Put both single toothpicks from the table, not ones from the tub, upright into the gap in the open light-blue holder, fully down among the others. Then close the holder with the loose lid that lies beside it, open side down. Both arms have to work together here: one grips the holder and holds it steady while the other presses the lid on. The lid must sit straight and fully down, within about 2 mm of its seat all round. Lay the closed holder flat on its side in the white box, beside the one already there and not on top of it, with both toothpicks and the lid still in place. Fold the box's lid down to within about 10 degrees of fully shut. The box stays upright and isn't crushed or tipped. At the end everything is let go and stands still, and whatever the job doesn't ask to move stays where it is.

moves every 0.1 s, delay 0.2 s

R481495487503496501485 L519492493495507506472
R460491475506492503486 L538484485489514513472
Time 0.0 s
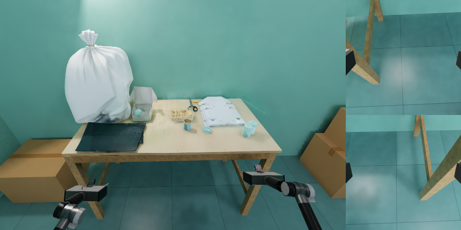C534 R605694396501567574600499499082e608657251 L400700383500565576600501498082e393659237 E500534

R455493469506491503500 L545478486489516514493
R455492469507491503500 L545478487489517514500
R455492470507491503500 L545479486489517514500
R456492469506492503500 L545478487489516514500
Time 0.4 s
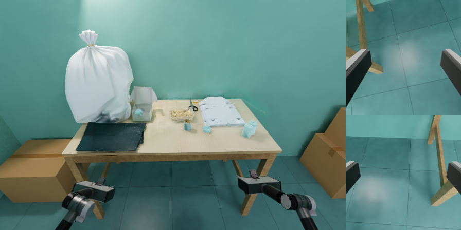C534 R589689387490560580599502510069e609658239 L415695376502577564596516478055e392659244 E500534

R456492470506492503500 L544479486489518512500
R455492470506491503500 L545477487490520509500
R455491470507491503500 L544478487489519509500
R456491470507491503500 L545478487489519509500
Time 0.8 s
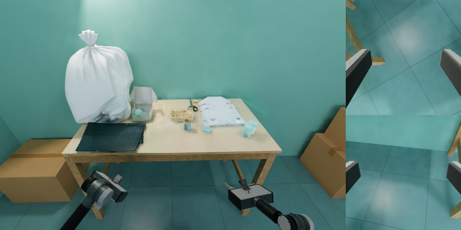C534 R569685374477550583597505524069e609658225 L433687369501588548582526449055e396656260 E500534

R456492469506491503500 L544477487489519509500
R456491470506491503500 L544478487489519509500
R456491470507491503500 L545478487490521506500
R456491471507492503500 L544477487490521504500
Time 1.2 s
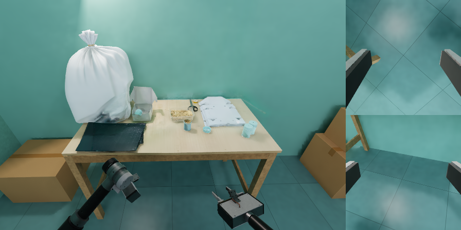C534 R550680360463540584592506538069e613657215 L453678361501595530560524424055e405650277 E500534

R456491470506491503500 L543478487489520504500e521473537
R456490470507491503500 L544478487489521503500e520469538
R456491471507491502500 L542477487489521504500
R455490471506491502500 L543478486489520504500
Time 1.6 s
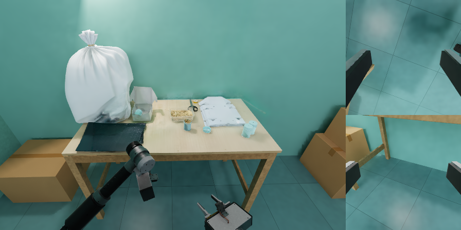C534 R530676347450529582586505551069e618655211 L473669354503599512531511406055e416640291 E500534

R456489471507491503500 L525486494495511501500e510477522
R456489472507491503500 L506495501e489488516
R456490471507491503500 L496500503
R455489471507492503500 L498500502
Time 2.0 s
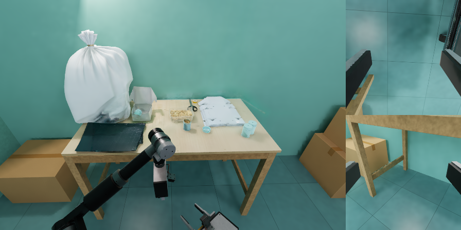C534 R511672333438518576578503563069e621655212 L487662349502600499509499400055e425630301 E500534

R474494485504495501500
R493497498 Le495496505
R500499502 Le495496505
R500499502 L498500501
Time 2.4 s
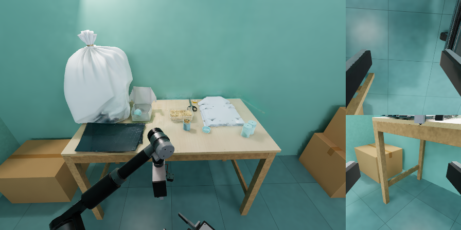C534 R497669324430511571571500570069e621656215 L486662349501600499509499400055e423629303 E500534

R500498502
hold
R500492501e498493499 L500493500e499491502
R500486501e498486499 L500486500e500485501
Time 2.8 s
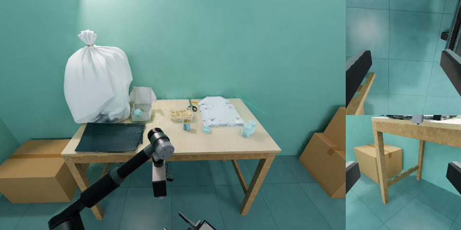C534 R498669324430511571571500570069e621655216 L486662350501600500509500400055e422628304 E500534

R500483500e499482499 L500482500e500481501
R499482500e499482499 L500482500e500481501
R500482500e499482499 L500482500e500482501
R500482500e500482500 L500483500e500482501
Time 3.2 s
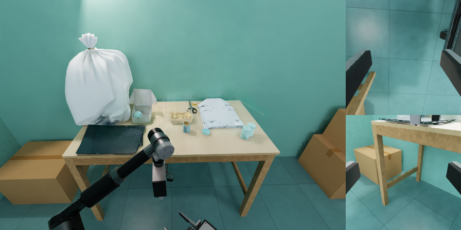C534 R497667323431511571571500570069e620655214 L485661347501600500509500400055e421627302 E500534

R500482500e500482500 L500483500e500482500
R500482500e500482500 L500482499e500482501
R500483500e500483500 L500482499e500482501
R500483500e501483500 L500483500e500482501
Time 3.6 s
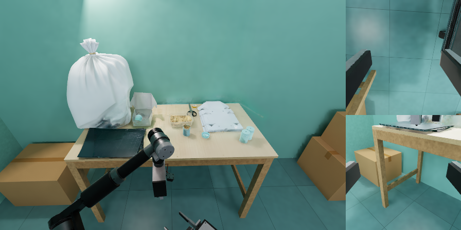C534 R497667327430511571571500570069e620655218 L486661352501600500509500400055e421627306 E500534

R500482500e500482500 L500483500e500482501
R500482500e501482500 L500482500e500481501
R500482500e501482500 L500482500e500482501
R500482500e500483500 L500483500e501482500
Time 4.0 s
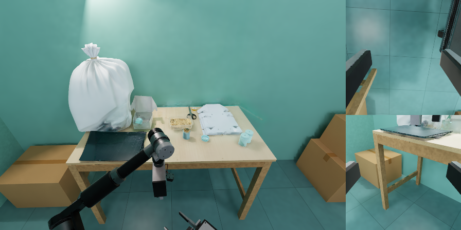C533 R498666323431511571572500570069e620653214 L487659348501600500508500400055e422625303 E500534

R501484500e501485500 L500485500e501484500
R500491500e501491500 L500491500e500491501
R500497500e500497500 L500497500e500496501
Re501500501 Le500499501
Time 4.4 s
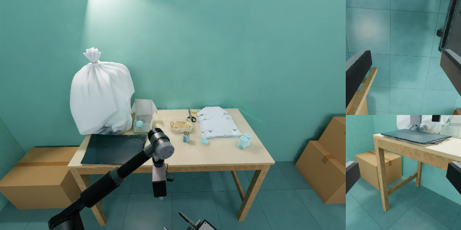C533 R501668320431511572572500569069e623656210 L490662345501600500508500400055e425628300 E500534

Re500500501 Le501499500
Re500500501 Le501499500
hold
hold
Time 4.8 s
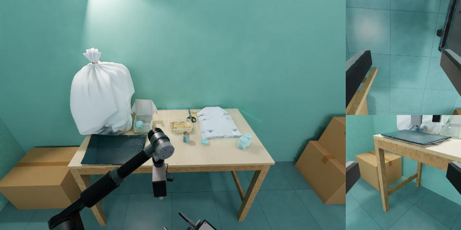C533 R501668320431511572572500569069e623656210 L490662345501600500508500400055e425628300 E500534

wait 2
B504498499
B509496499
B513494500
B516492500
B517491500
B517491500
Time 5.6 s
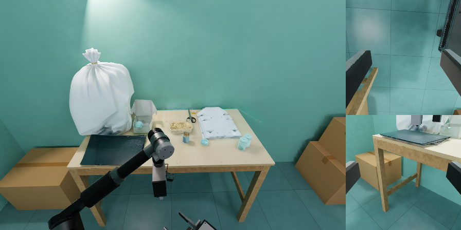C534 R498668324432511572573500569069e619655213 L487661349501600500507500400055e422627304 E500534

B517490500
B517490500
B517490500
B517491500
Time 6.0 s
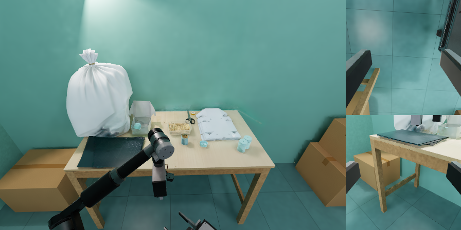C534 R503669321430511571571500570069e626657212 L491663346501600500509500400055e427628301 E500534

B516491500
B516491500
B516491500
B517491500
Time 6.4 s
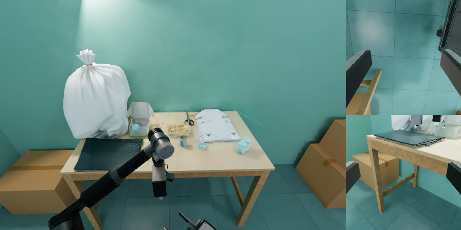C534 R497668323431511571572500570069e619655213 L485662348501600500508500400055e421627302 E500534

B517491500
B517491500
B517491500
B517491500
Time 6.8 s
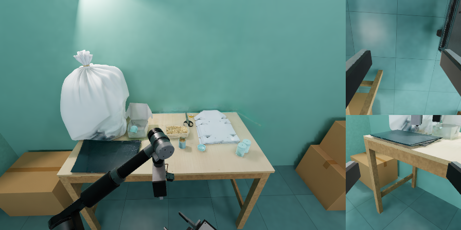C534 R500669325431511572572500569069e622657215 L489663350501600500508500400055e424629305 E500534

B517491500
B517490500
B517490500
B517490500
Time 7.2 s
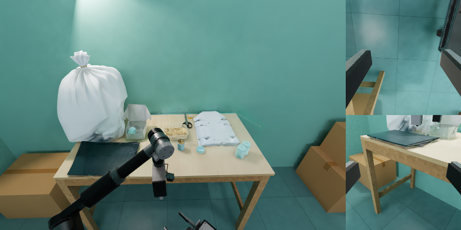C535 R498671322430511571571500570069e621659213 L486665347501600500509500400055e422631301 E500534

B517491500
B517491500
B517491500
B517491500
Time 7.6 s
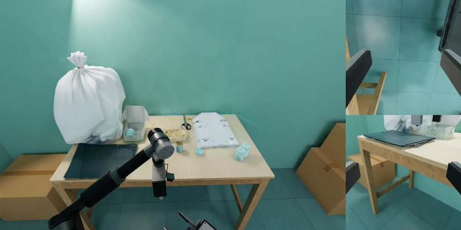C534 R499669324430511571571500570069e622656215 L488663349501600500509500400055e423628303 E500534

B517491500
B517491500
B516491500
B516491500
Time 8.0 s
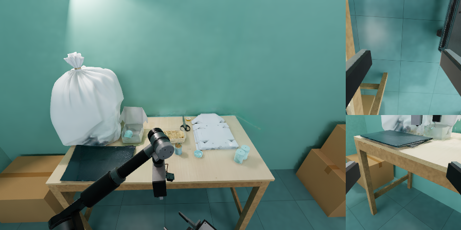C534 R496668330430511571571500570069e619655221 L484662355501600500509500400055e420627309 E500534

B516490500
B517490500
B517490500
B517491500
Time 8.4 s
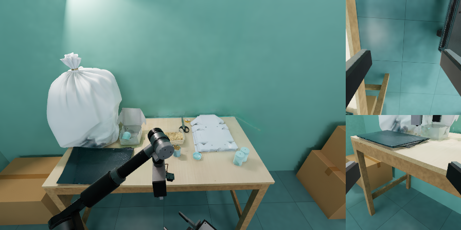C534 R499665324431511571572500570069e621653215 L487659349501600500508500400055e423625304 E500534

B517491500
B517491500
B517491500
B517491500
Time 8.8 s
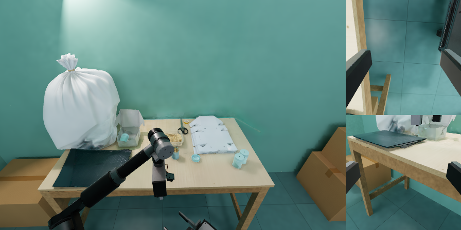C533 R497667325431511571572500570069e620655216 L486661350501600500509500400055e421627305 E500534

B517491500
B517491500
B517491500
B517491500
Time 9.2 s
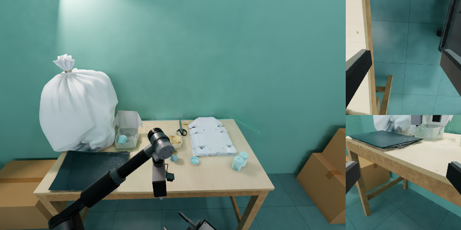C534 R500667323431511572572500570069e622654213 L488661348501600500508500400055e423626302 E500534

B517491500
B517490500
B517490500
B517490500
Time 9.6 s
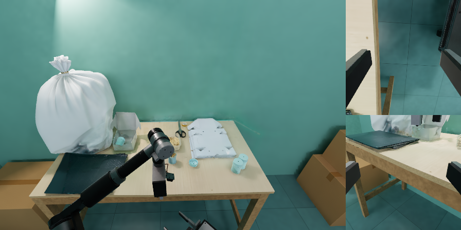C534 R499667325431511571572500570069e621655216 L487661350501600500509500400055e423627305 E500534

B517491500
B517491500
B516491500
B516491500
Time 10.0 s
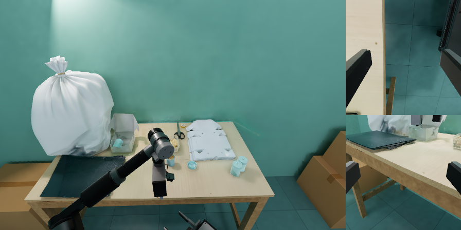C534 R497668323431511572572500569069e619656213 L486662348501600500508500400055e421628303 E500534

B516491500
B517491500
B517491500
B517491500
